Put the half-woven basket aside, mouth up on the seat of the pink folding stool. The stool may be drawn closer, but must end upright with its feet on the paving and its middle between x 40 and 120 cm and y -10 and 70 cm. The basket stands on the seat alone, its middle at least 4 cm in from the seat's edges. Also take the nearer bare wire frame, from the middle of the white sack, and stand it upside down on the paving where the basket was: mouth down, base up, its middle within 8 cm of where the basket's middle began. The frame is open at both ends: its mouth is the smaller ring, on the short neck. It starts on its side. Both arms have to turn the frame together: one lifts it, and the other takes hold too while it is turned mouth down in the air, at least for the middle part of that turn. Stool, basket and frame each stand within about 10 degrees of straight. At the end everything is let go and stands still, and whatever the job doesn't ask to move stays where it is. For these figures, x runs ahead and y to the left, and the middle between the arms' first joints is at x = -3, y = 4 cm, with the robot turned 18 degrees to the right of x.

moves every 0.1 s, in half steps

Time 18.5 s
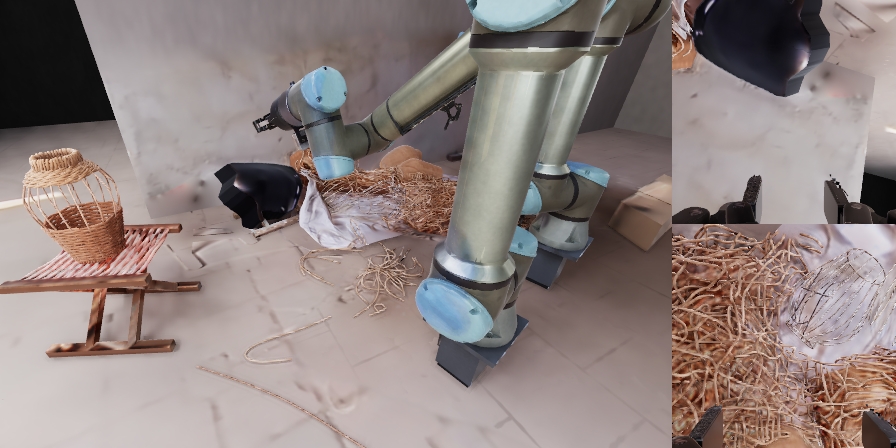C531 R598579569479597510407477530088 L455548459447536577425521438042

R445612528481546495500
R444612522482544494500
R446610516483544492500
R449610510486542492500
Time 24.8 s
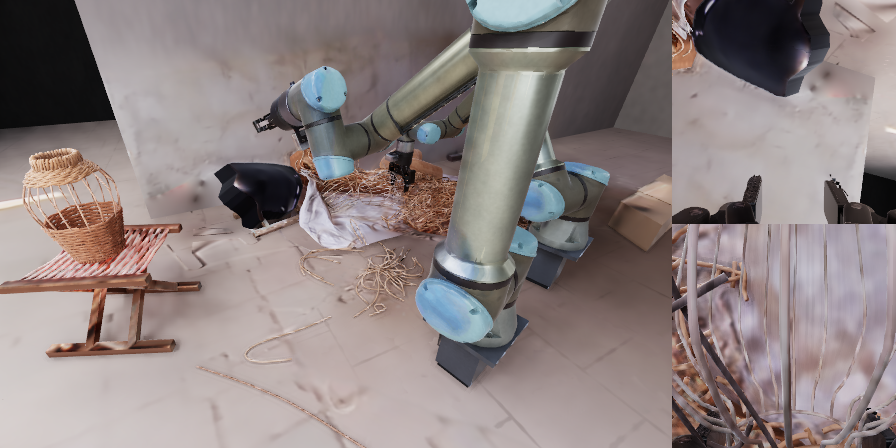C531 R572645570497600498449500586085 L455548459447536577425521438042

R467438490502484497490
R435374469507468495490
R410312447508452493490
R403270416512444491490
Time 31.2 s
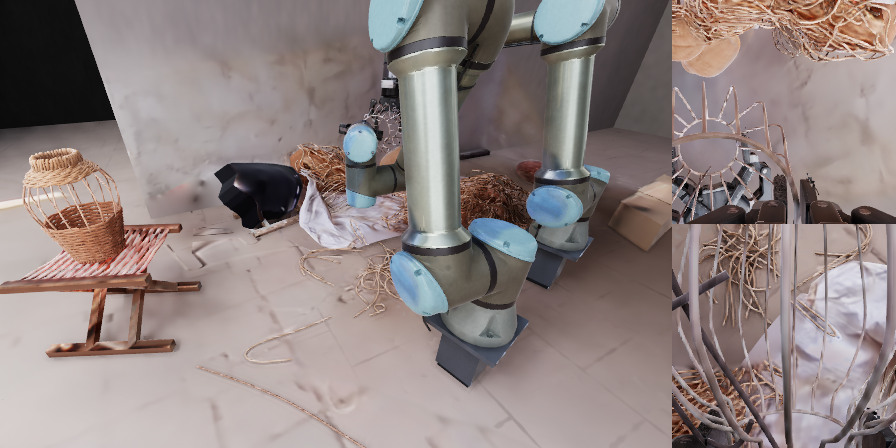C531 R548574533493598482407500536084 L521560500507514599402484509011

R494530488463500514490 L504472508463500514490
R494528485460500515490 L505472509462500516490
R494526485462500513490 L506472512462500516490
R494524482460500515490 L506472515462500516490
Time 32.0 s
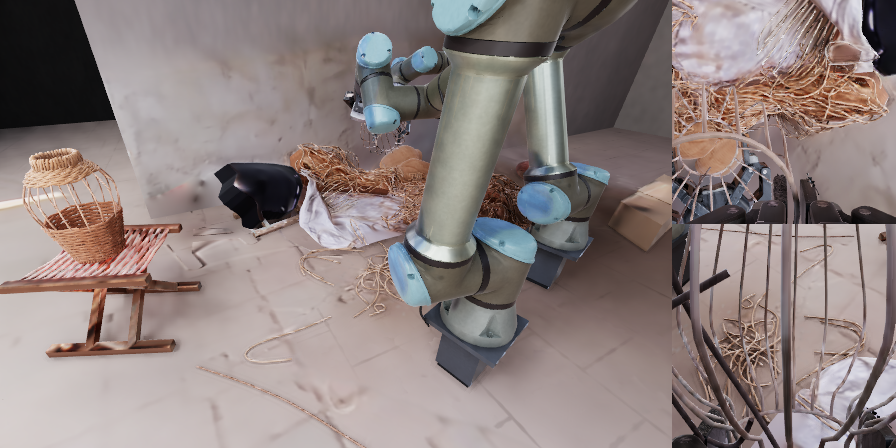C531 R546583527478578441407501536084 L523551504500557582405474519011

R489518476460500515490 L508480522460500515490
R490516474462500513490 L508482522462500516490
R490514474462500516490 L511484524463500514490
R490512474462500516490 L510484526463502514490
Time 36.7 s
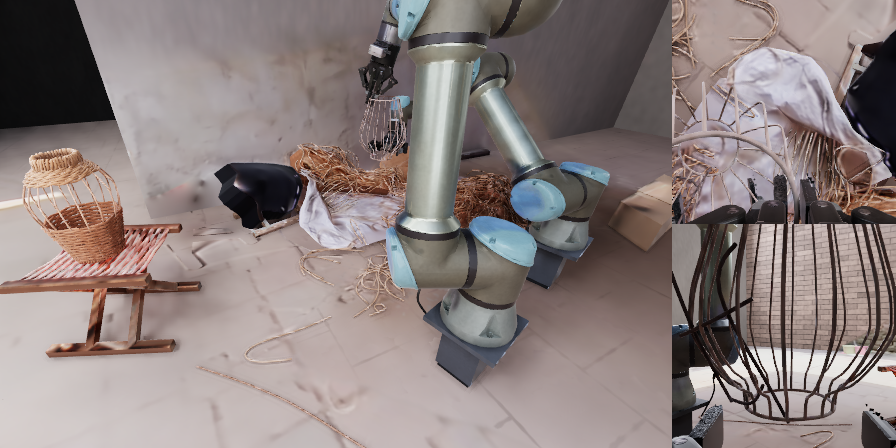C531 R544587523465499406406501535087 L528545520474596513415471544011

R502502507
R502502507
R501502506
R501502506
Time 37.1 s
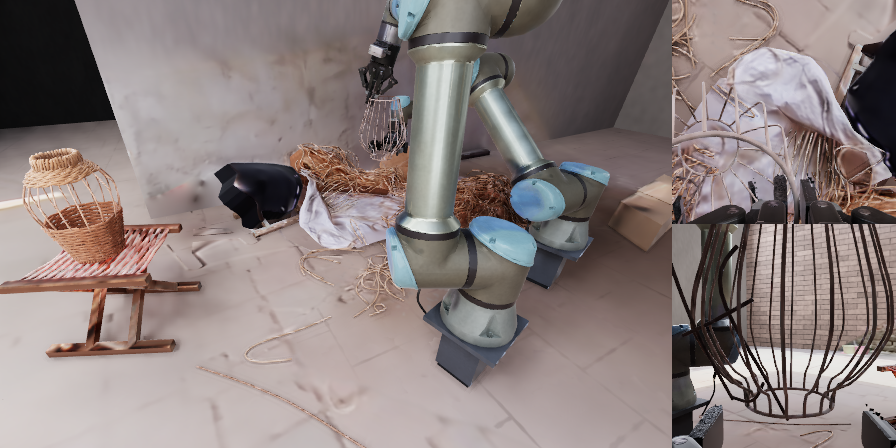C531 R544587524465499406406501535087 L528545520474596513415471544011

R502502504
hold
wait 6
R507498508500502500500
R529494525498508499500
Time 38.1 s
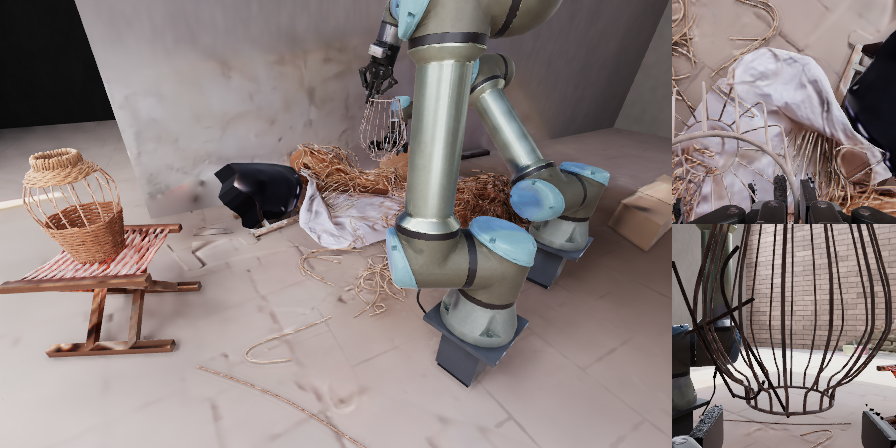C531 R545588525465499406406501535087 L528545520474596513415471544011

R563486550497518498500
R599478571494528498500
R631474586492538497500
R656470590490544497500
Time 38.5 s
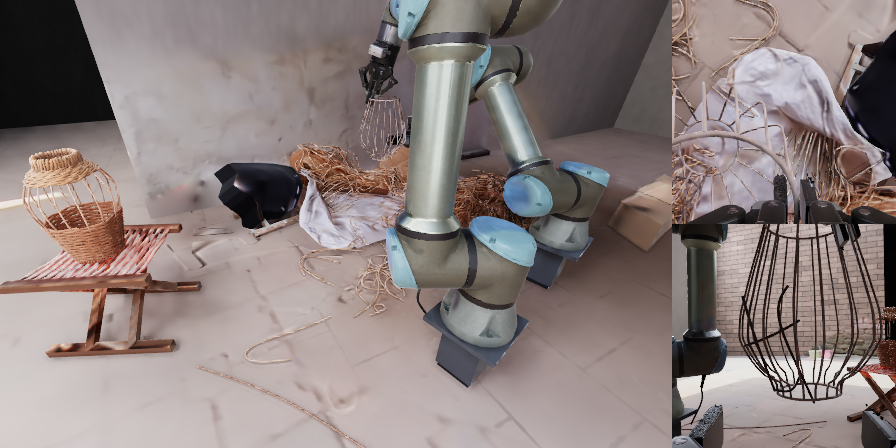C531 R564584538448495415415505552087 L528545520474596513415471544011

R676468583490550497500
R689466570488554499500
R696466552487556500500
R692468534486556502500
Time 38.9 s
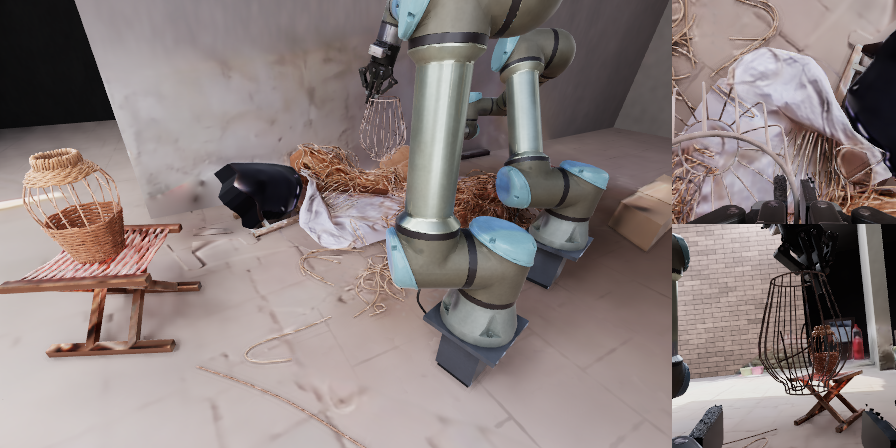C531 R598578551422490438437511577087 L528545520474596513415471544011

R684470515488556503500
R669472499489556504500
R649474485489554504500
R627478478489548504500
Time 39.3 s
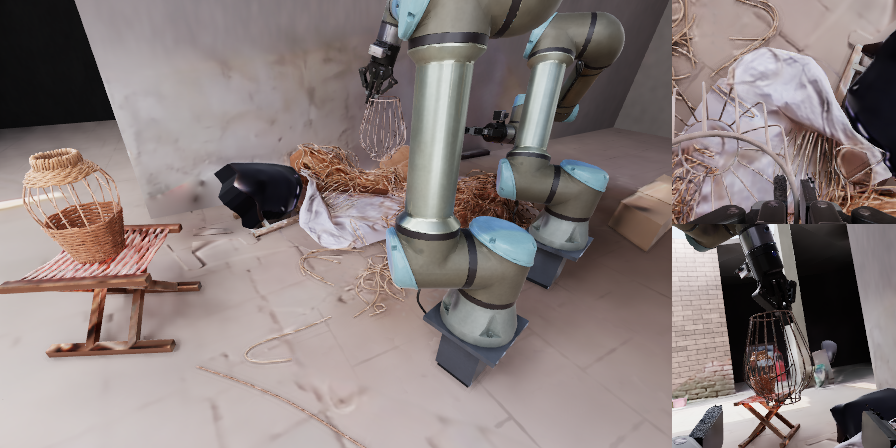C531 R628573551406484469466517593087 L528545520474596513415471544011

R601482475492542504500
R578486475493534505500
R555490479496526505500
R533496488498516503500
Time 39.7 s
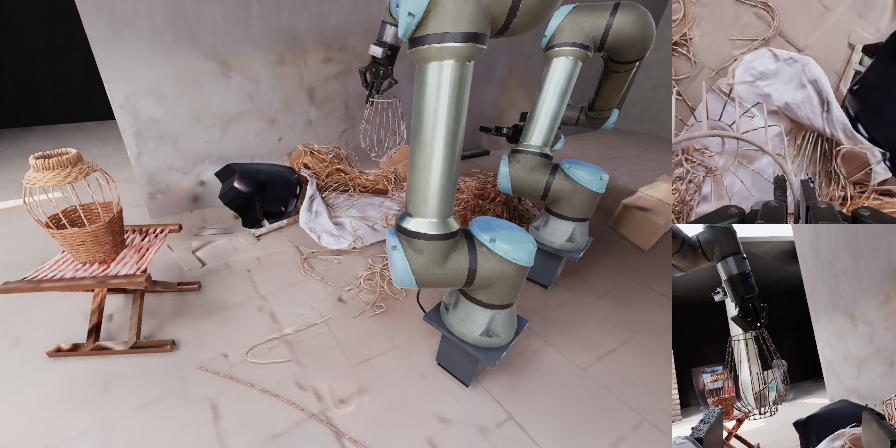C531 R641571547403480488484520597087 L528545520474596513415471544011

R512498494500508500500
hold
hold
hold
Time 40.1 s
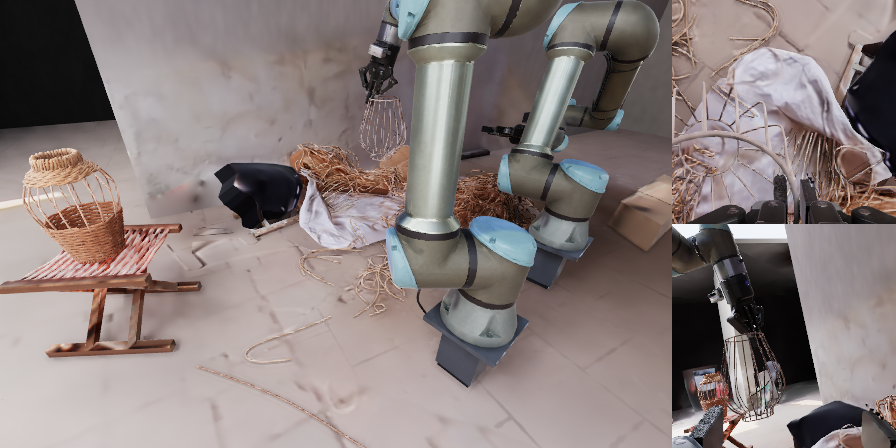C531 R643571546402480492487520597087 L528545520474596513415471544011

hold
L509512502
L534542509500502500490
L571586513500504500490
L607628510500508500490
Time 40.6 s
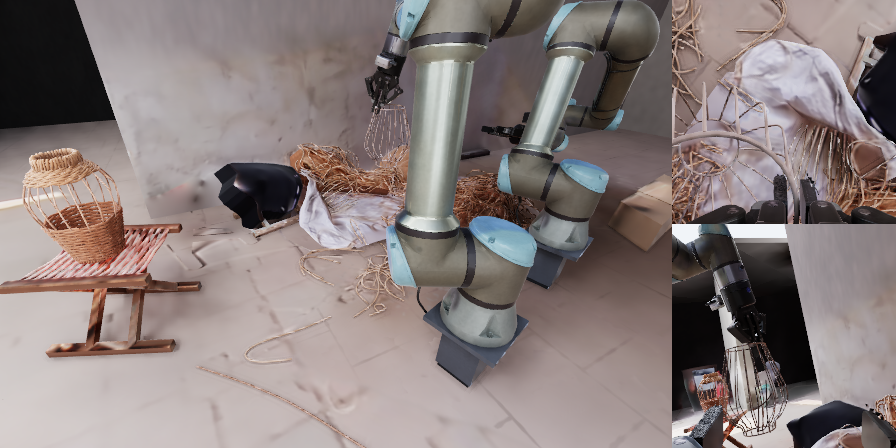C531 R643571546402480492488520597087 L536555521475596513416472546011

L632660494500510500490
L645680474500512500490
L648690451500512500490
L638688428500512500490
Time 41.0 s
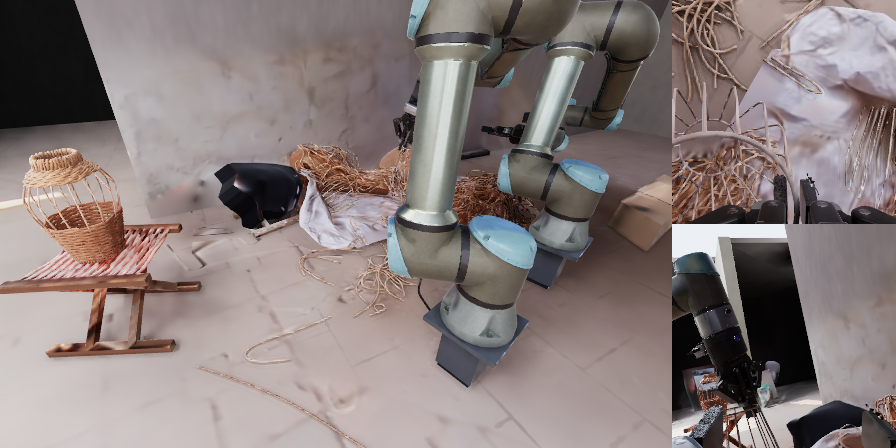C531 R643571546402480492488520597087 L559583517476596514419472551011

L622676410500512500490
L599654400499512502490
L576626404500510503490
L550592420502508501490
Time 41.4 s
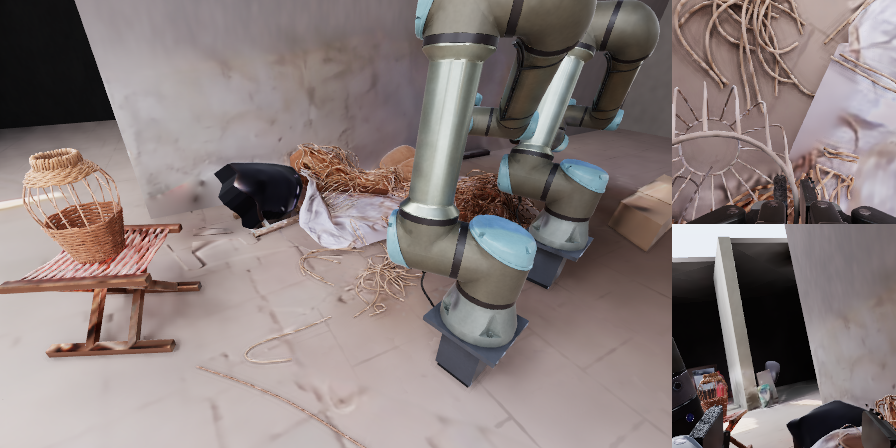C531 R643571546402480492488520597087 L579615498476596516423471557011

L528556448
L512522479
L504504495
hold
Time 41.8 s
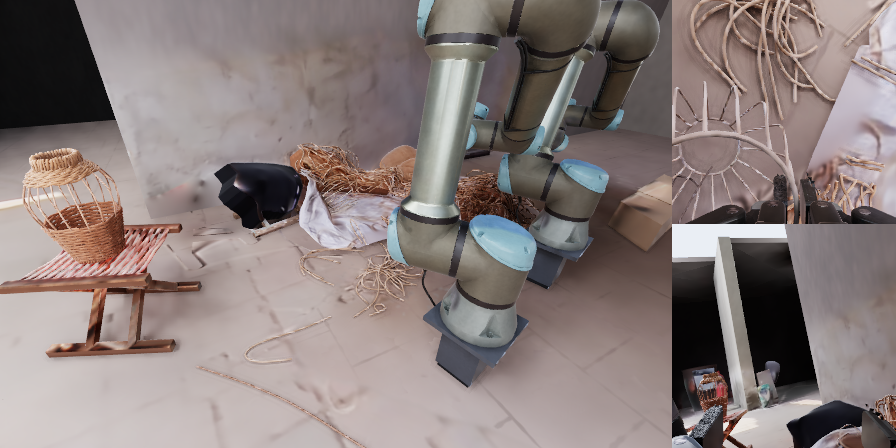C531 R643571546402480492488520597087 L582620494477596517424471558011

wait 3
L502508501
L502518501
L501526498
L500526497
L501526498
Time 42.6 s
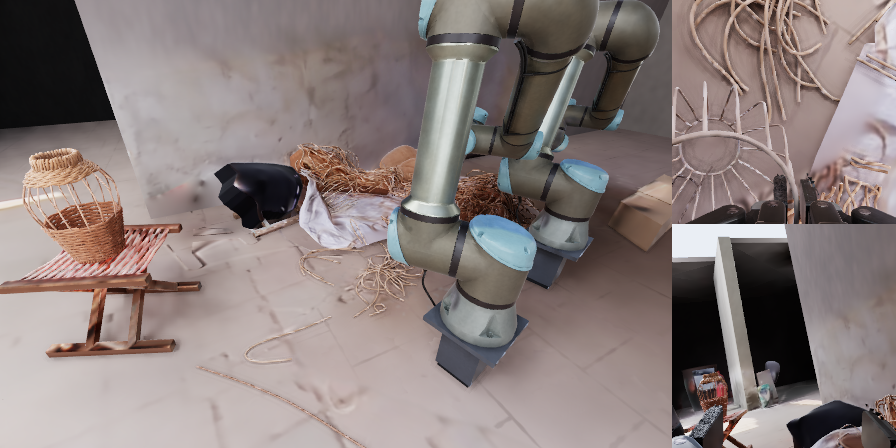C531 R643571546402480492488520597087 L582623494477596517424471558011

L500526500
L500524500
L500520500
L500516500
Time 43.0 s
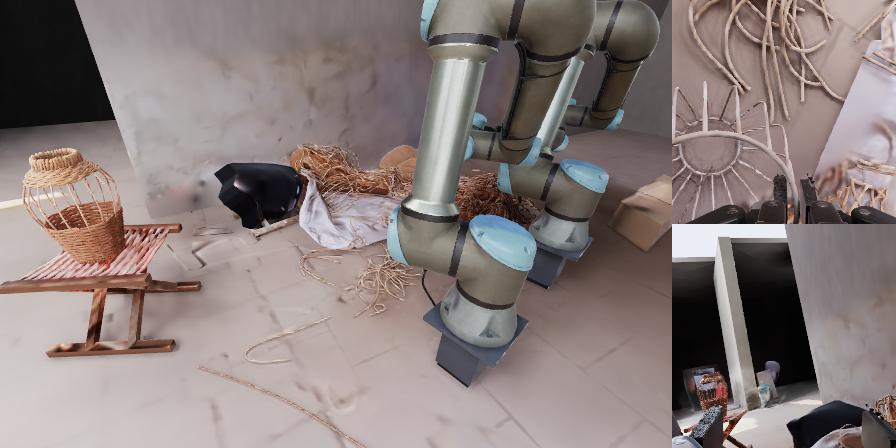C531 R643571546402480492488520597087 L582627494477596517424471558011

L498512499
L498508499500500500532
L498504499500500500532
L500504500500500500532
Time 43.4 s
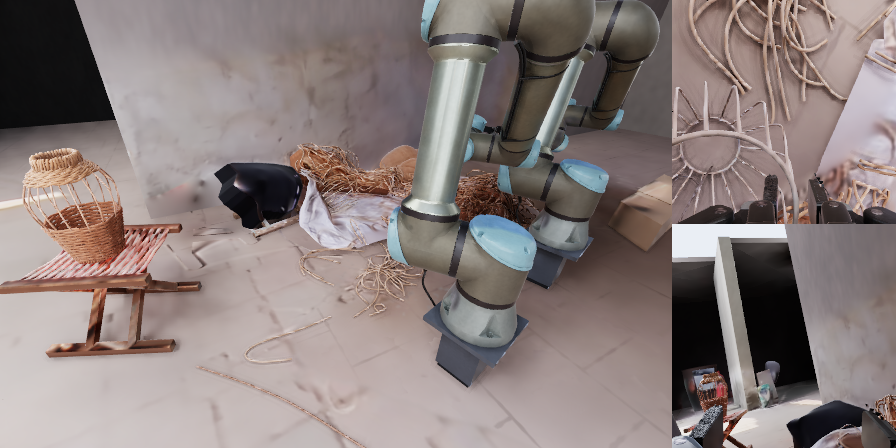C531 R643571546402480492488520597087 L582628494477596517424471558028

L500502500500500500520
L500502500500500500508
hold
hold
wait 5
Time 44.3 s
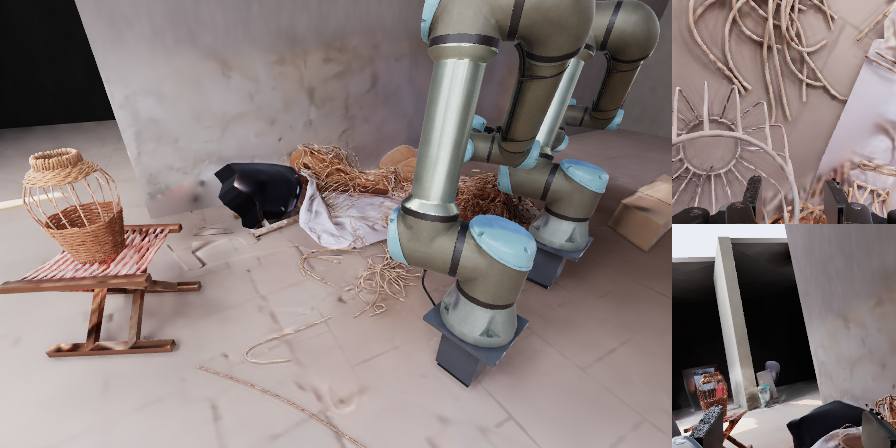C531 R643571546402480492488520597087 L582628494477596517424471558042

L502490497500500500540
L504478495500500500540
L508468493500500500540
L508466496500500500532
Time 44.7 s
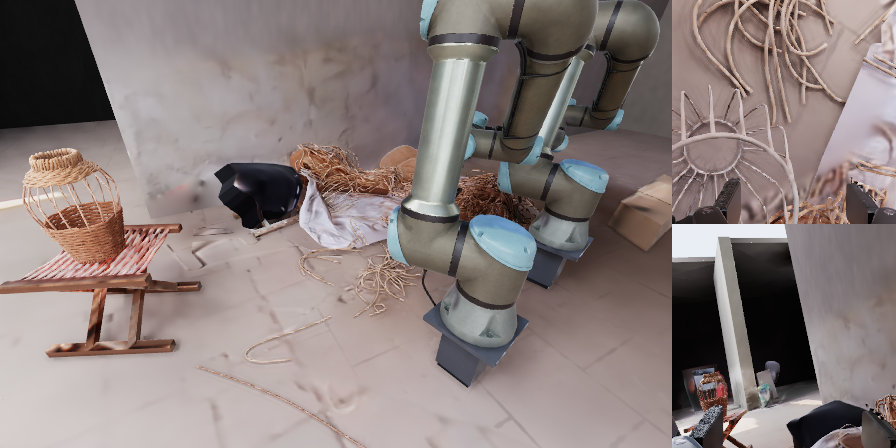C531 R643571546402480492488520597087 L582625493477596517424471558075

L510464497500500500519
L510464497500500500507
L510464497
L510466497
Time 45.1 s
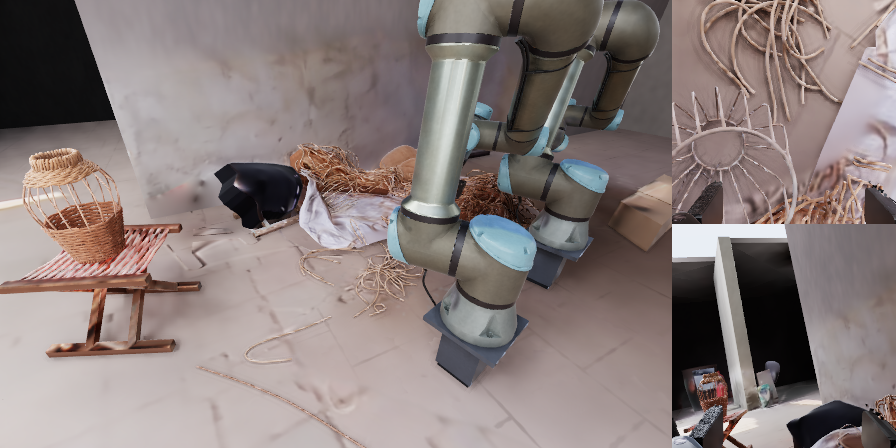C531 R643571546402480492488520597087 L584620492476596516424471558088

L506476499
L504488501
L502496501
L503496502
L502496501
L502496501
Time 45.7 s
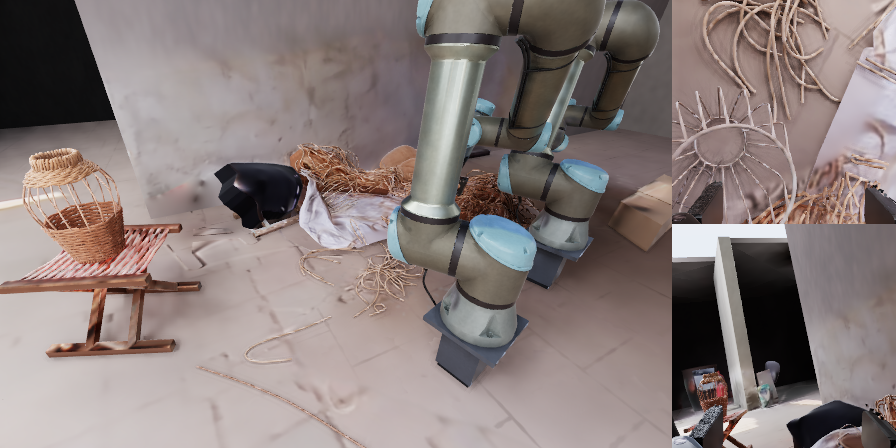C531 R643571546402480492488520597087 L585617491477596517424471558088

hold
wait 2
L496474505
L485416506
L471362505
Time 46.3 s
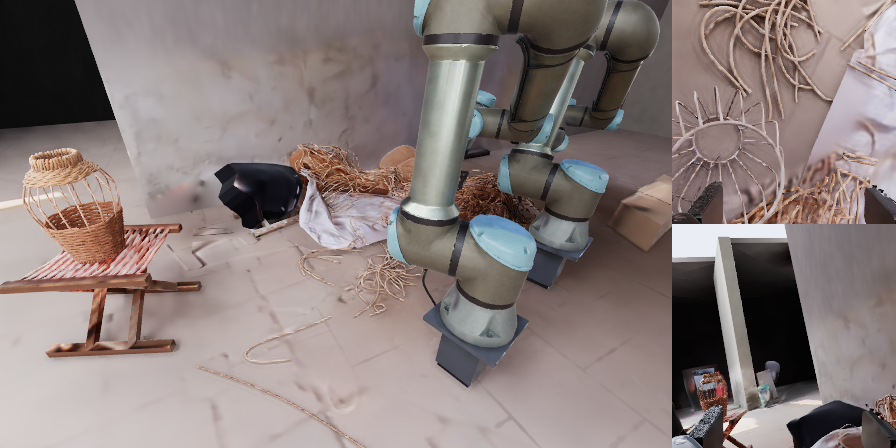C531 R643571546402480492488520597087 L583609492477596517424471558088

L468368498
L482430496
L495482496
hold
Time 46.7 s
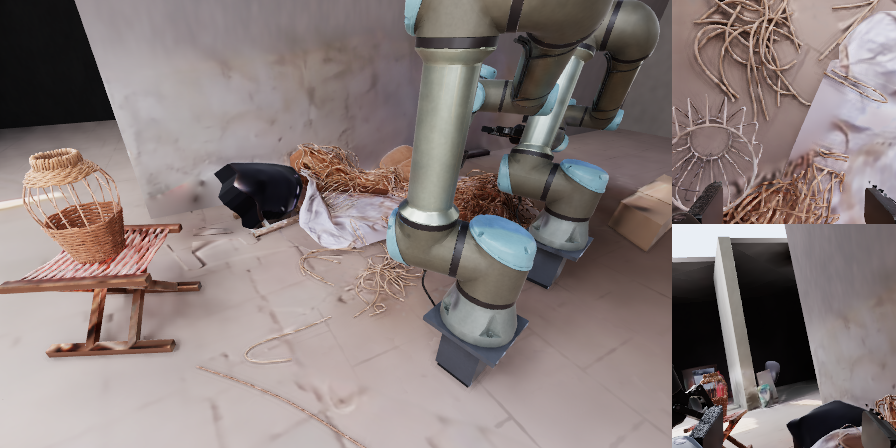C531 R643571546402480492488520597087 L580596492477596517424471558088

hold
hold
hold
hold
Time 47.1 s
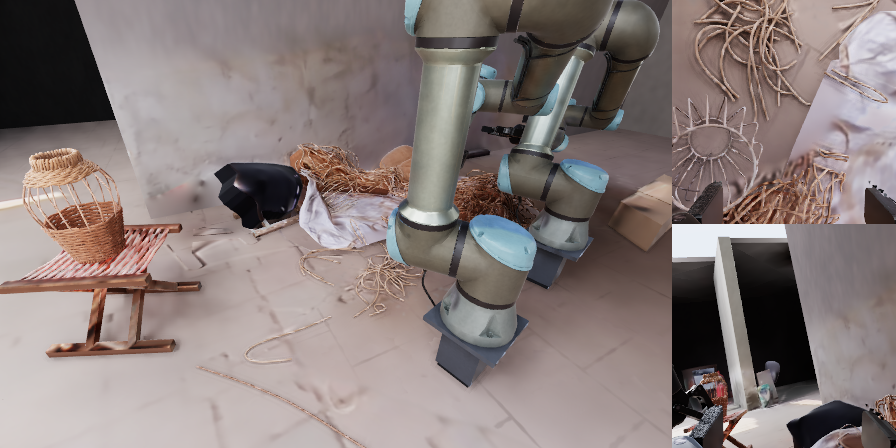C531 R643571546402480492488520597087 L580596492477596517424471558088

hold
hold
hold
hold
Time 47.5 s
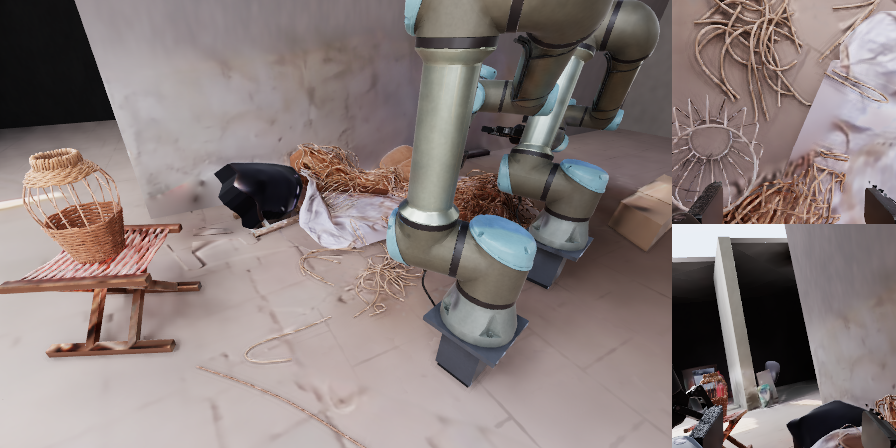C531 R643571546402480492488520597087 L580596492477596517424471558088

hold
hold
hold
hold
